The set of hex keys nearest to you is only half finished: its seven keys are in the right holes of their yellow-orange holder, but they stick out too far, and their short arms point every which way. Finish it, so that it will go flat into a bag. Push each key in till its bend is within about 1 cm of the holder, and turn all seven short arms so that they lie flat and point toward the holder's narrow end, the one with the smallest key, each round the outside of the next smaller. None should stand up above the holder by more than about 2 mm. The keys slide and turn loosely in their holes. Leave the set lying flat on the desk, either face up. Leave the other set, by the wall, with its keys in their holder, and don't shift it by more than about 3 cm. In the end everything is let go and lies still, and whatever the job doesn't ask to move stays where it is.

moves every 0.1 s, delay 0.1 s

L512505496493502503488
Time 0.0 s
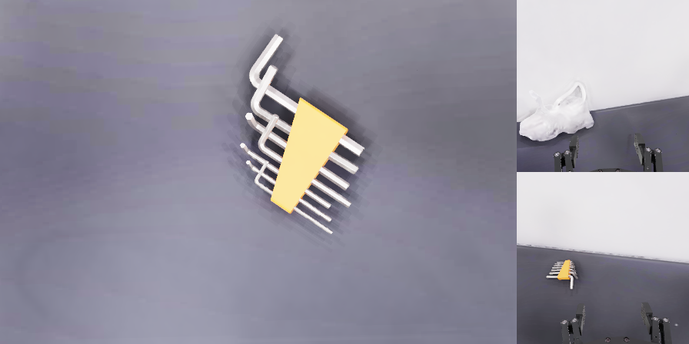C581 R553639291485558580598501517070e583631168 L441645291514527595599500485070e427636150

L525509491485505505488
L533504491484507506478
L532503492485507507484
L532504492485507507476
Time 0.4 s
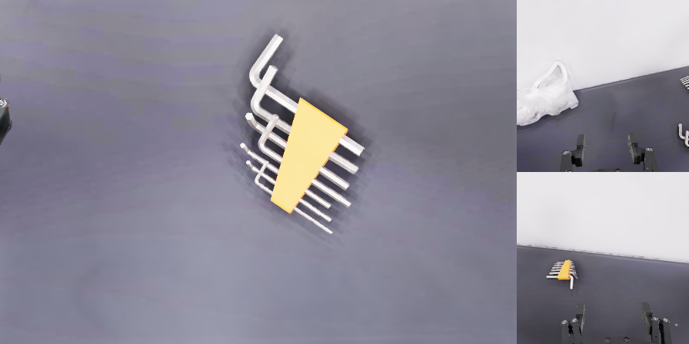C581 R553639291485558580598501517070e583631168 L450651287517548586598504478051e426637155

L532503492485507506484
L532503493485507506476
L530505492485506507484
L519502497491504505490
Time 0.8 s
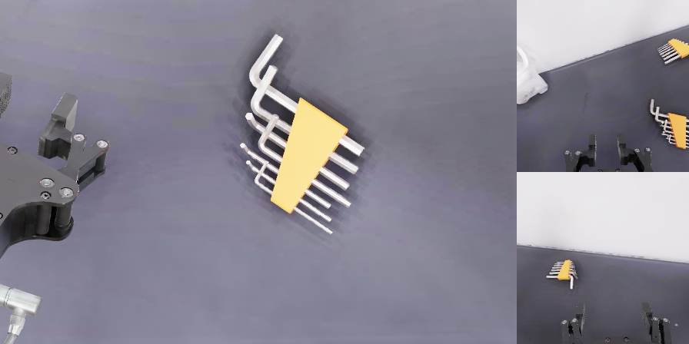C581 R553639291485558580598501517070e583631168 L463654283520566572595505469023e423638168

L517511492485504509482e441472566
L522516487479506511483e454468578
L528518484476508513492e469466586
L530520482473509515500e473452598
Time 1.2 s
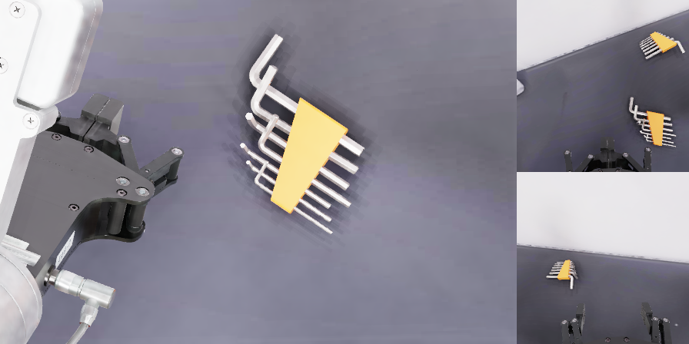C581 R553639291485558580598501517070e583631168 L472655281522575563593503464000e411632185

L531520481472510516500e472426614
L528520482471510518500e482412616
L506515490479506518500e488423588
L497511497484503517500e503437566
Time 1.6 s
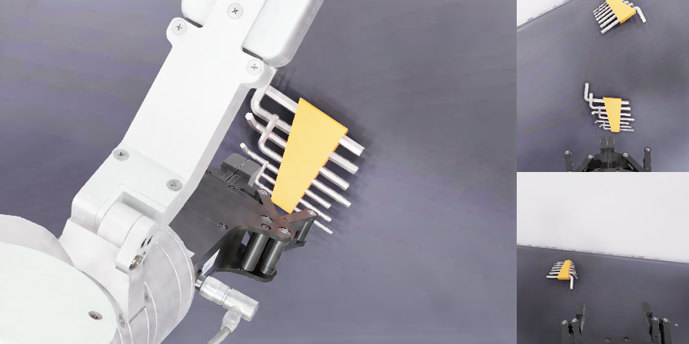C581 R553639291485558580598501517070e583631168 L487661273522591536588498452000e406618212

L503505505490503511500
L516504500491504505500
L509502500495502503500e511478520
L507501501497502503500e509479517
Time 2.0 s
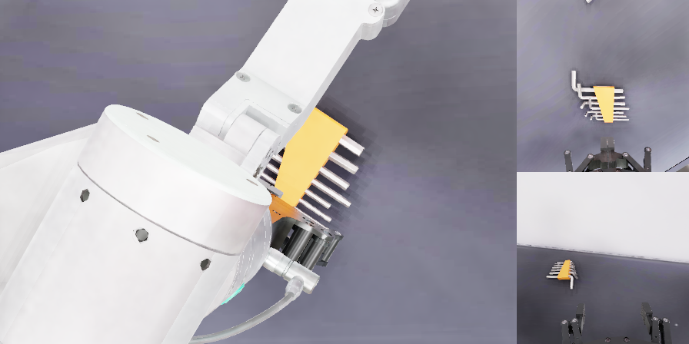C581 R553639291485558580598501517070e583631168 L490664272511597520585501448000e410602230

L506502500496502503500
L508503499495502503500
L507503500496501502500e511482513
L507502500496501502500e510478514
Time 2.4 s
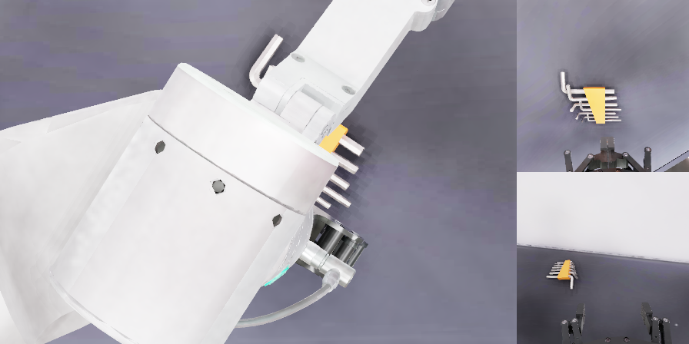C581 R553639291485558580598501517070e583631168 L493665270508599513584501445000e415597235

L503501502497501503500
L505501501497501502500
L505502499497501501500e509483509
L502501500e505484507
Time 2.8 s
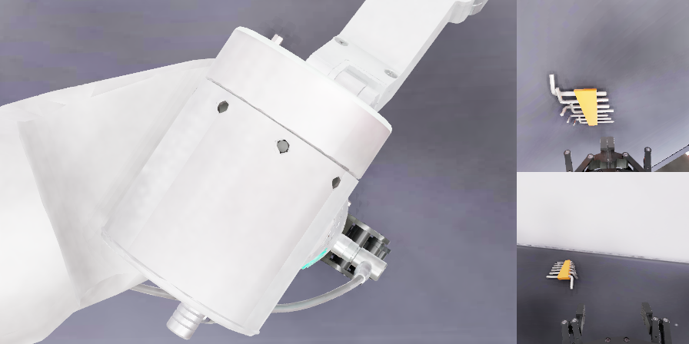C581 R553639291485558580598501517070e583631168 L495666270506600508583499444000e418591239

L498499504
L499500502
hold
hold
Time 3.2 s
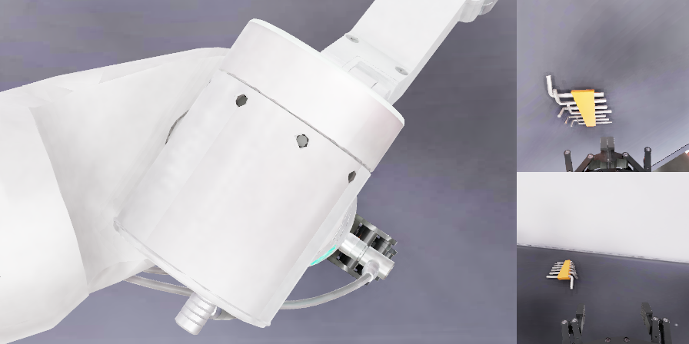C581 R553639291485558580598501517070e583631168 L496666270505600507582500443000e420588240

L507511497
L514522492499500501500
L514526489e518502505
L510524492498500501500e515499505
L501518500
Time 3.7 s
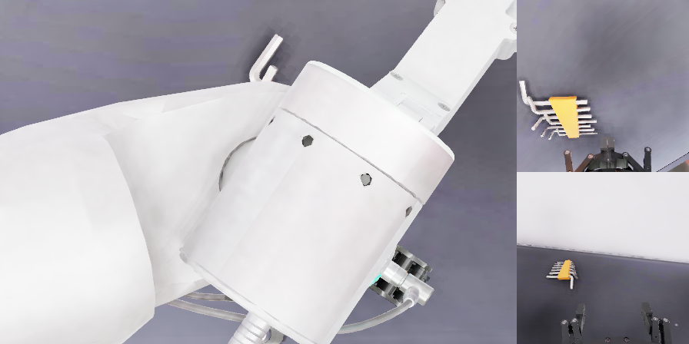C581 R553639291485558580598501517070e583631168 L500673267505600506583499444000e424590241

L499516501
L497510501
L497505501
L496502502
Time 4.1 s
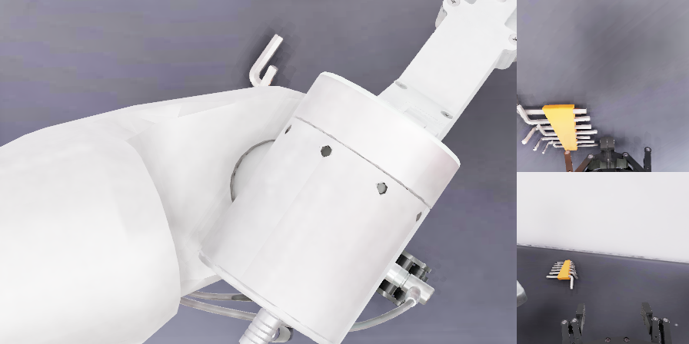C581 R553639291485558580598501517070e583631168 L500678267504600506583500444000e426591241

L495501503
L495501503e498494501
L495501503e498494502
L495500504
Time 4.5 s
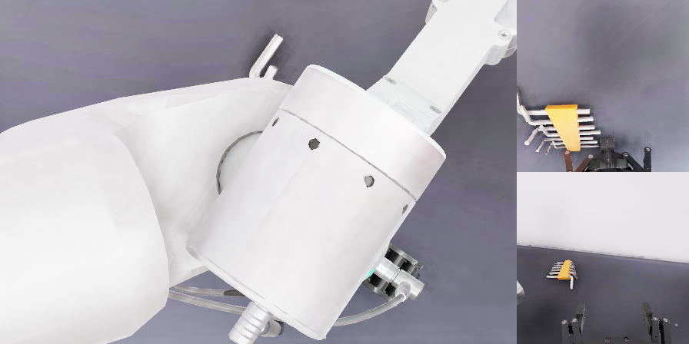C581 R553639291485558580598501517070e583631168 L499679268504600505583499444000e425590241

L496500503
L499497501
L500495500
L496486505497505503500
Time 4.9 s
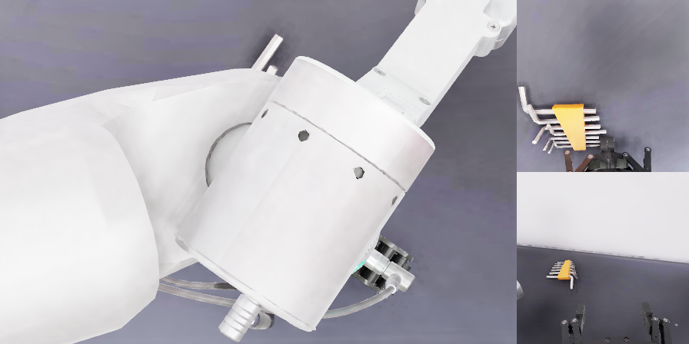C581 R553639291485558580598501517070e583631168 L498678269504600505583500444000e425589241

L492477509494511505500
L483482523495512506500
L476492527494511506500e515473508
L483499518496505504500e512474507
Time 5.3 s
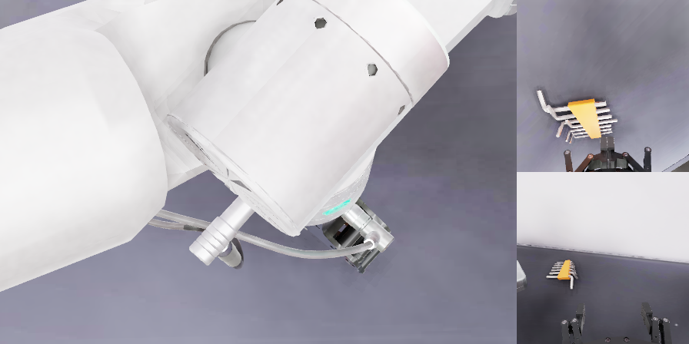C581 R553639291485558580598501517070e583631168 L494672272498600496573499432000e429583244

L481497519498506506500
L481499516495511506500
L480499518498508507500e533461504
L485500513500504505500e522477501
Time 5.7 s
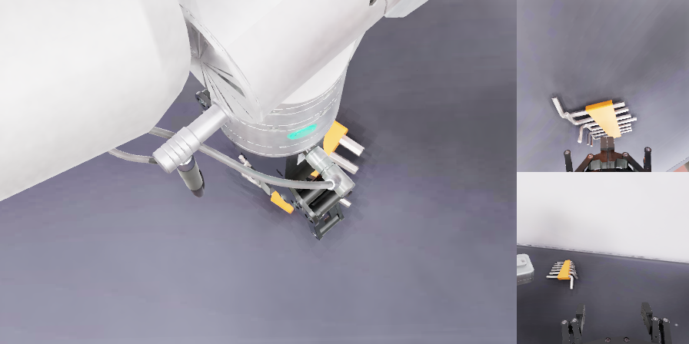C581 R553639291485558580598501517070e583631168 L489673277493599490567497425000e436570246

L492502506502501503500
L496504499
L497503495
L497503493
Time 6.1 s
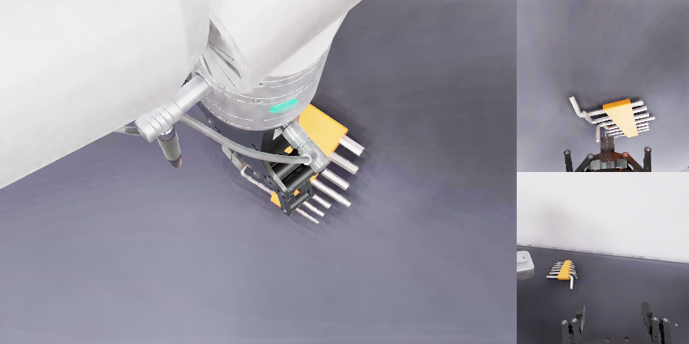C581 R553639291485558580598501517070e583631168 L486674280489599492565501424000e441565246

L496503493
L496503492
L496504492
L496504492
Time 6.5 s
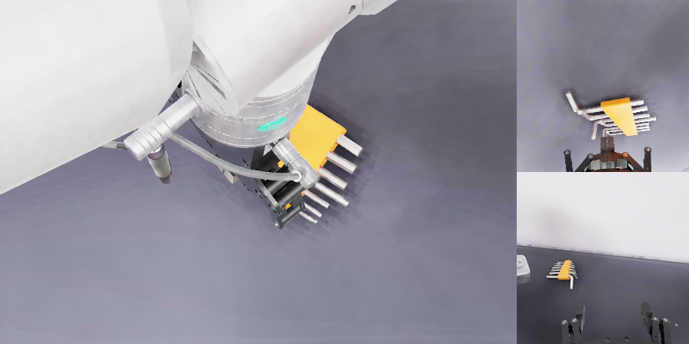C581 R553639291485558580598501517070e583631168 L484674278489599492565501424000e440565246

L496505491e499497500
L496506490
L495507490
L496506491
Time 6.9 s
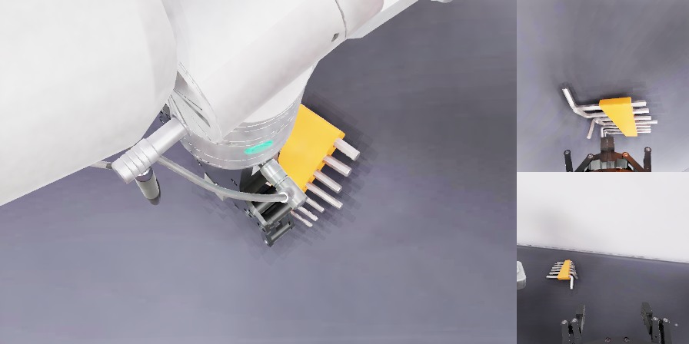C581 R553639291485558580598501517070e583631168 L483676276489599492565501424000e438564246

L498501493500496499500
L500496495502493497500
L499487499503492497500
L500482498503492497500e480490497
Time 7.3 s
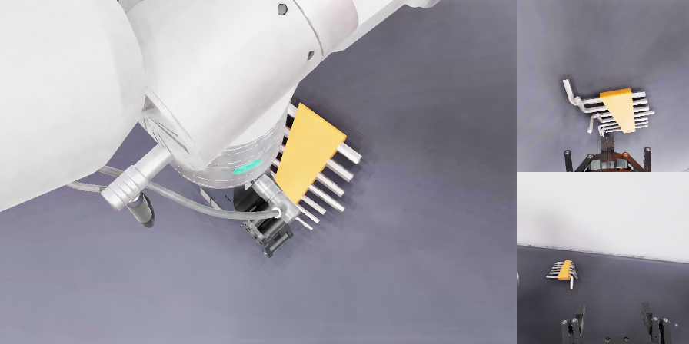C581 R553639291485558580598501517070e583631168 L483676274492599493571500429000e436562246

L500488499502496498500e485496498
L502496497
L501500498
hold
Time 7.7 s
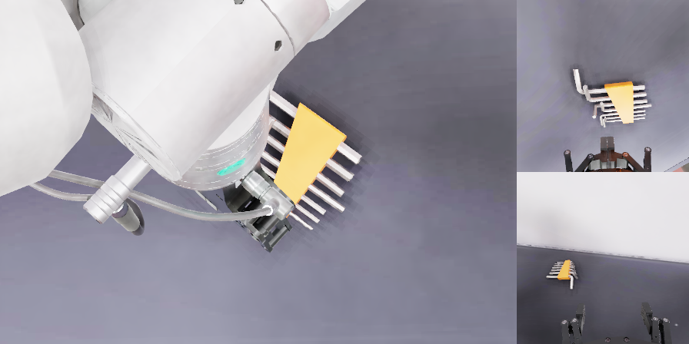C581 R553639291485558580598501517070e583631168 L482672274495600495575500433000e432560245

hold
hold
L501500498
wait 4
L502496514502497498514
L505492528505495496509
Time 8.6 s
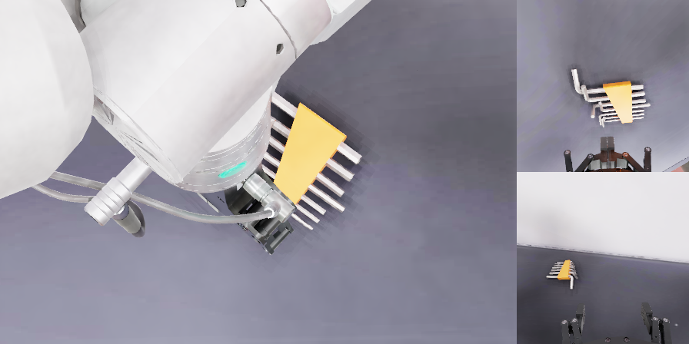C581 R553639291485558580598501517070e583631168 L483672274496600495574500433001e432560245

L504490538506494496507
L508495537503495498500
L512501534501496499500
L511503524e516517503
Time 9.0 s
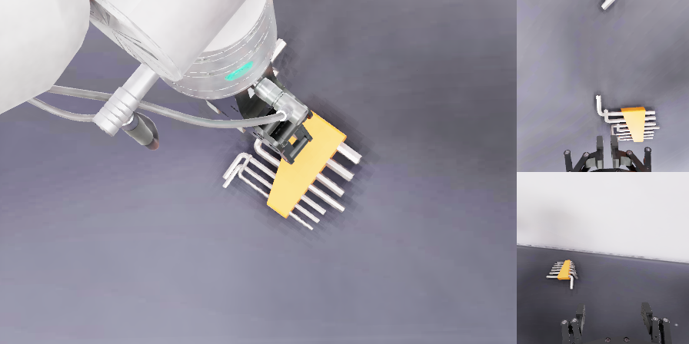C581 R553639291485558580598501517070e583631168 L486669287500600499578500438009e434562246

L508505519501498500508
L509506517501497500508
L507505514501498500505
L503507509
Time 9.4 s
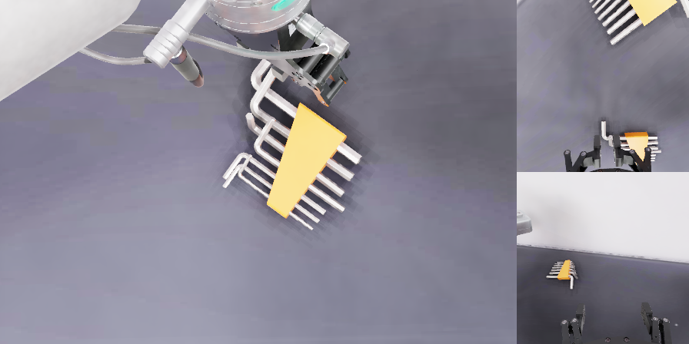C581 R553639291485558580598501517070e583631168 L490671294500600500580500440016e440568246

L501510506
L501509504
L500507503
L499507503
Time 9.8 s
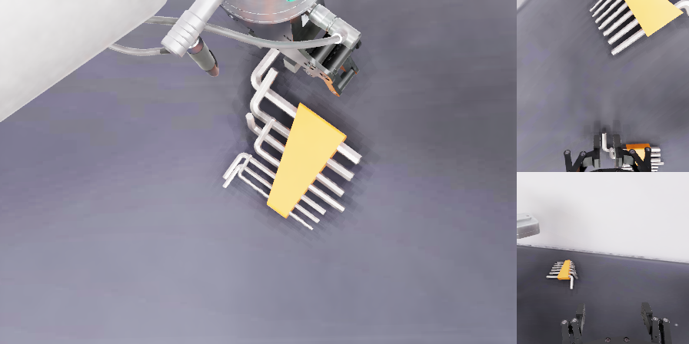C581 R553639291485558580598501517070e583631168 L491674295500600500580500440016e443571246

L499508503
L499506503
L499505503
L498505503
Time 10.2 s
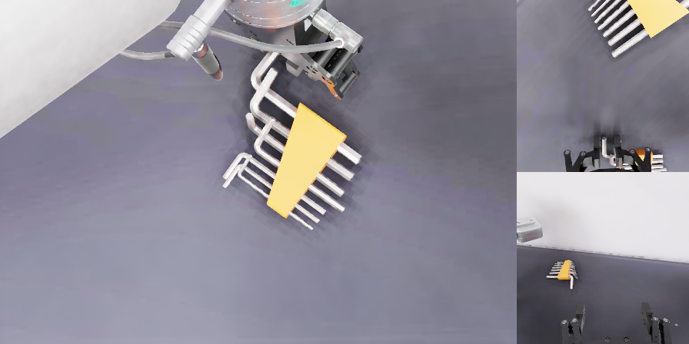C581 R553639291485558580598501517070e583631168 L491676295500600500580500440016e444573246

L498504503
L498502503
L499500503
L499500503
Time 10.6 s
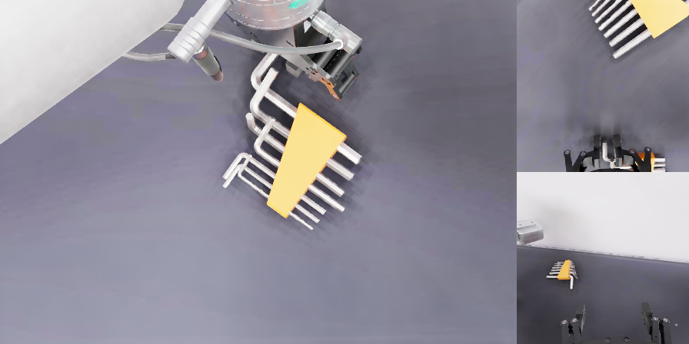C581 R553639291485558580598501517070e583631168 L491677295500600500580500440016e444573246

L499500503
L499500501
L499500501
hold
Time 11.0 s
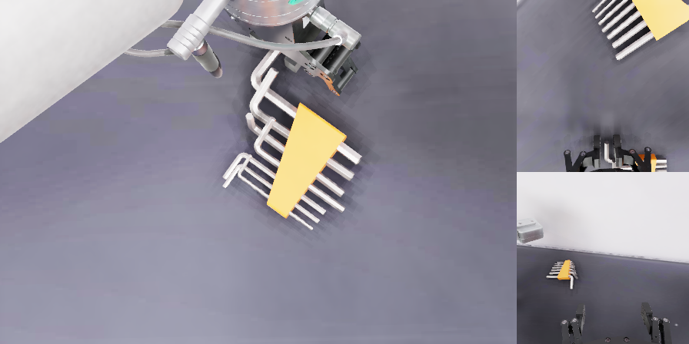C581 R553639291485558580598501517070e583631168 L491677296500600501580500440016e445574246

hold
L499501500499500500494
L499503500499499500494
L500502501500499500492
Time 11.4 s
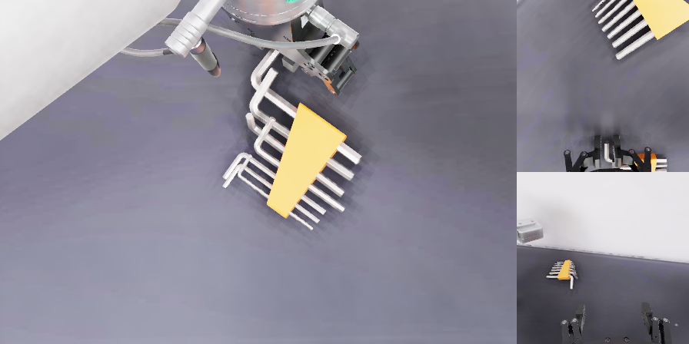C581 R553639291485558580598501517070e583631168 L491678296500600500580500440013e445574246

L501501500500500500494
L501500499500503500495
L502499498500506500500
L503499495500512500500
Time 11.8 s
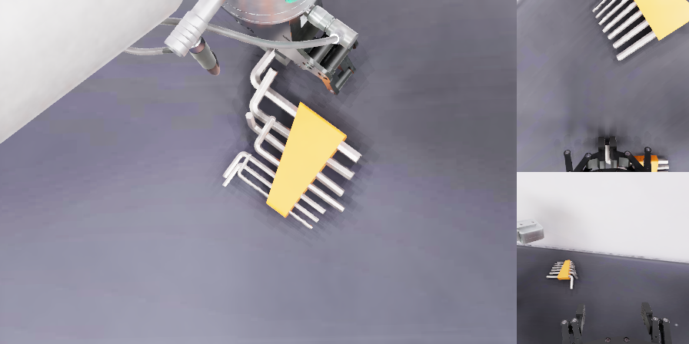C581 R553639291485558580598501517070e583631168 L491678296500600500579500439005e445574246

L505499492499516500500
L506499490499518500504
L505499490500520500500
L504500489500520500500
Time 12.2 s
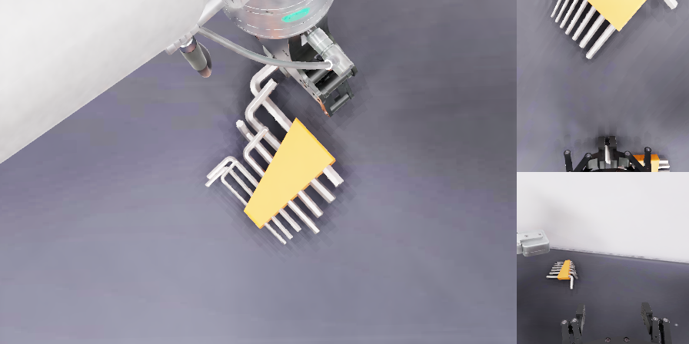C581 R553639291485558580598501517070e583631168 L492678294500600500563500423005e446572246

L503500490499520500500
L502500489499521501500
L501499489500520501500e495497500
L501499489500519500500e491500500
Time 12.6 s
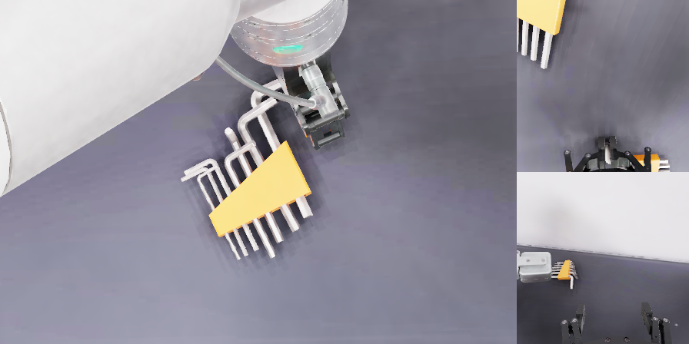C581 R553639291485558580598501517070e583631168 L493678291500600501538501407005e447567246

L503500488498517499500
L502500490499513500500
L500499495500509500500e493503500
L500498496501505492500e470506499
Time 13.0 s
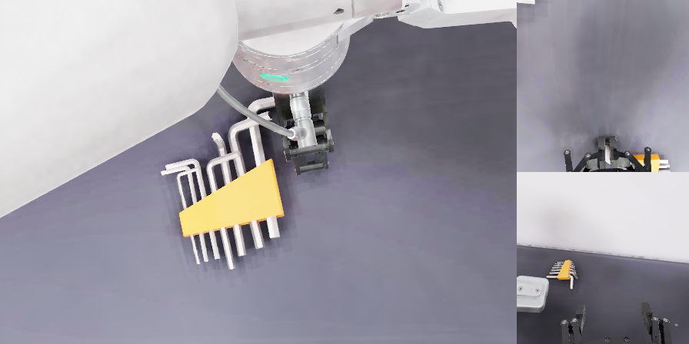C581 R553639291485558580598501517070e583631168 L493678288500600501517501401005e443567246

L502497495501501483500
L499496496502500481500
L499495496502499480500
L500495495502500480500
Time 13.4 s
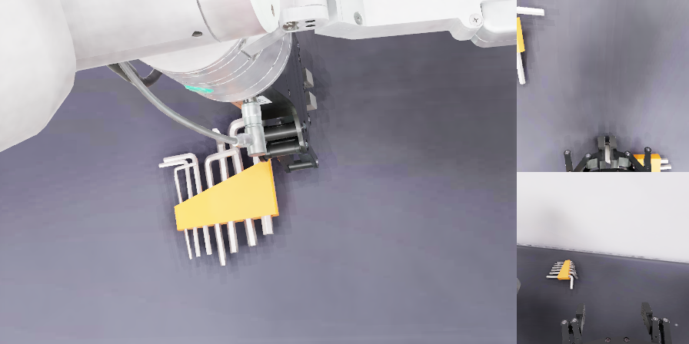C581 R553639291485558580598501517070e583631168 L494676288522597504515501401005e428568245

L498496495502500481500
L498496495502500481500
L497496496502500481500e464519482
L497497496502500481500e467521481
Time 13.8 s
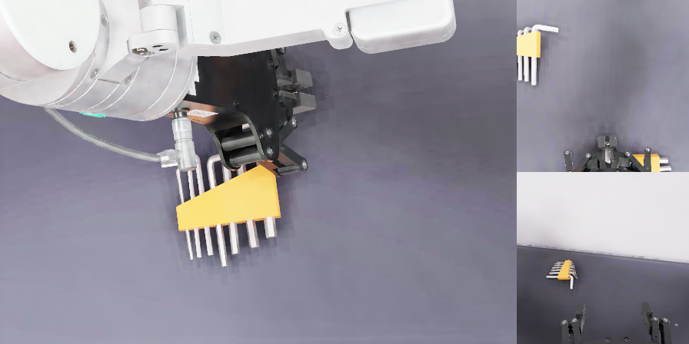C581 R553639291485558580598501517070e583631168 L493674288548587508515501401005e412572240

L498497495502500480500
L497497495502500480500
L495498496502500481500
L493499499502499481500
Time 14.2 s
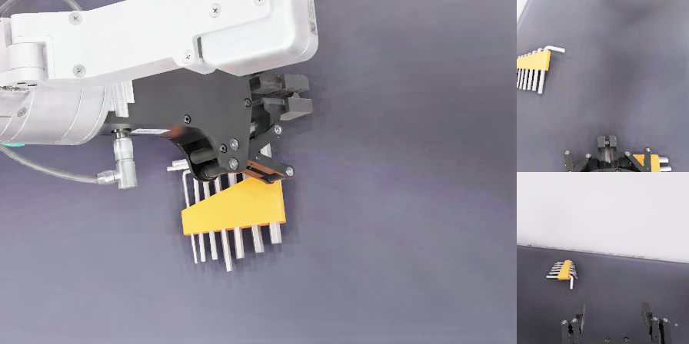C581 R553639291485558580598501517070e583631168 L493671287572569511514501401005e402580233

L493500500502499481500
L492501500502499482500
L492501499502499482500
L495502499501499489500
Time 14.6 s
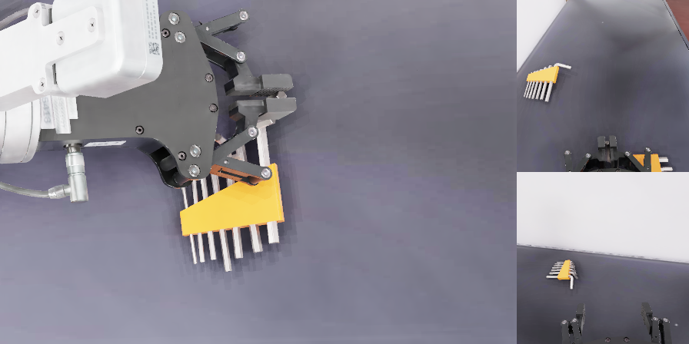C581 R553639291485558580598501517070e583631168 L492670287588546513514500401005e399588229

L497505500
hold
hold
hold
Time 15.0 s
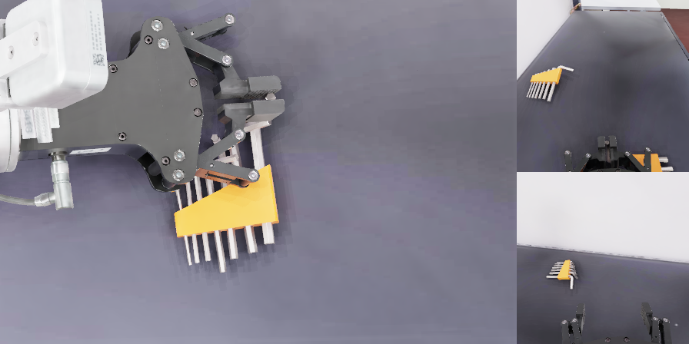C581 R553639291485558580598501517070e583631168 L491671287590540514515500401005e399592227

hold
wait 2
L500499500500500500514
L500499500500500500512
L500500500500500500509
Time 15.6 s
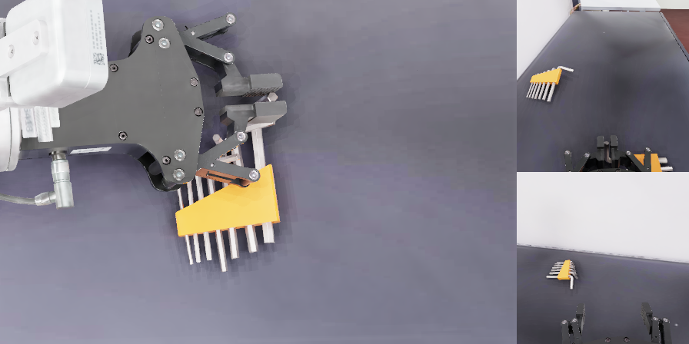C581 R553639291485558580598501517070e583631168 L491670287590540514515500401011e399592228

hold
hold
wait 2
L500500500499500509500
L500501500497501517500
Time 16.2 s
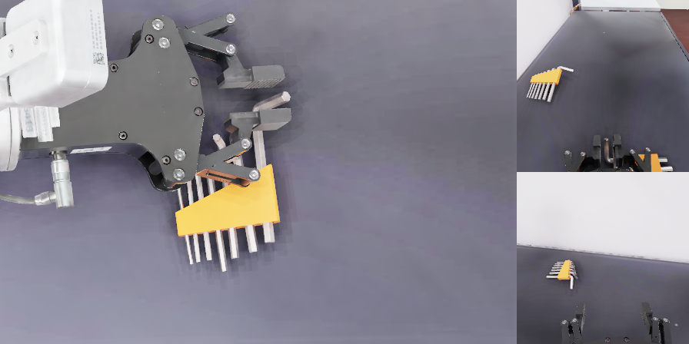C581 R553639291485558580598501517070e583631168 L490671287589543514516499401016e399591228

L505495499498502519500
L506496500498501519500
L508497498497502519500
L508497499497502519500
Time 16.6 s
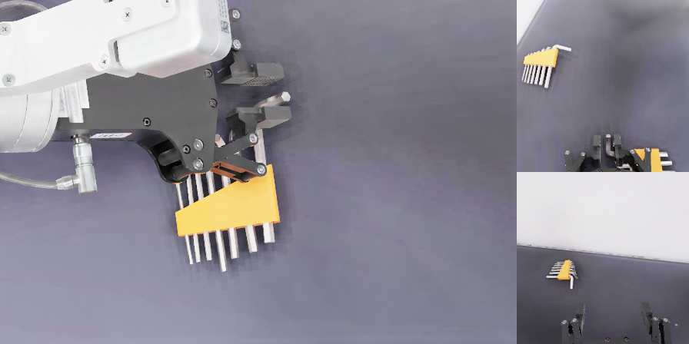C581 R553639291485558580598501517070e583631168 L490672287574566512516499401016e400581231

L509497500498502519500
L510497499498502519500e522488515
L510498499497502520500e526490516
L511497500497501519500
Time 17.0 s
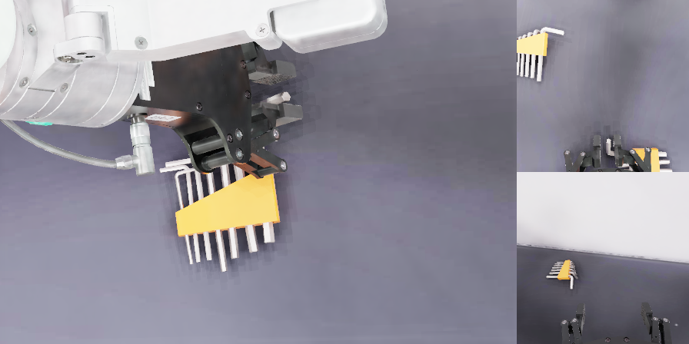C581 R553639291485558580598501517070e583631168 L492672287551585507516499401016e408575237

L510497503498501519500
L507498503498501519500
L506499503498501520500
L504499503498501520500
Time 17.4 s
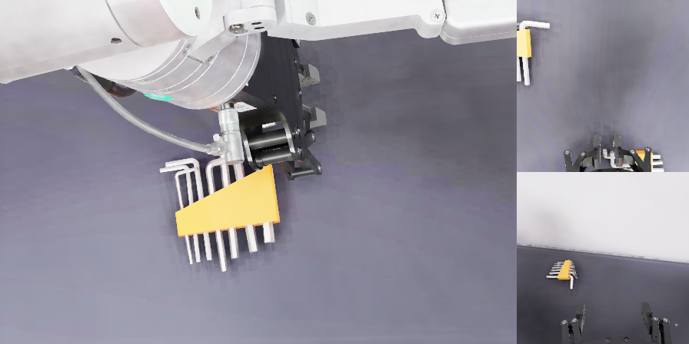C581 R553639291485558580598501517070e583631168 L495672287526597503515499401016e423571243

L504501503498501520494
L503504504498500520494
L502506504498500521486
L501506504498501521489
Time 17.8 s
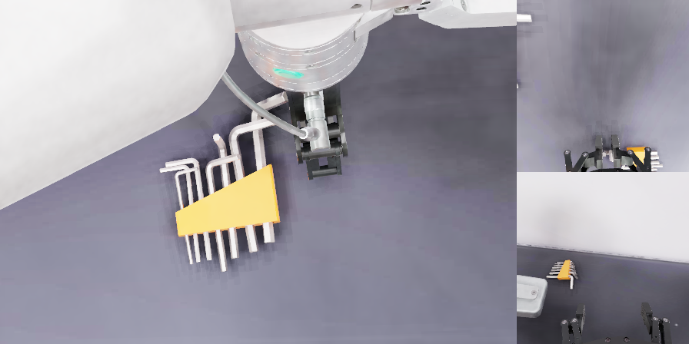C581 R553639291485558580598501517070e583631168 L496673287497600498515499401008e443568246

L498504503499501512500
L494503502501500504500e501507500
L488501501e485504502
L492501495
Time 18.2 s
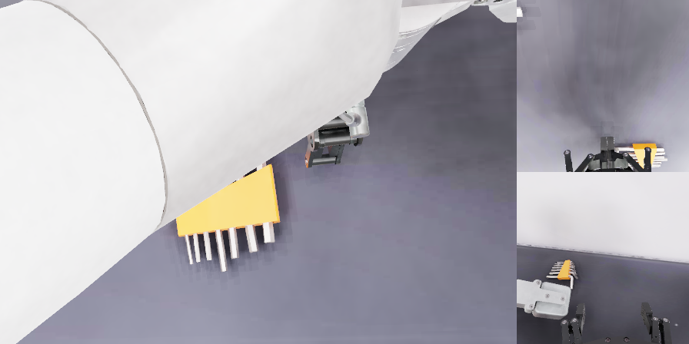C581 R553639291485558580598501517070e583631168 L494674288483598498515501401000e454570245

L491498496
L490496498
L489497498
L489498498
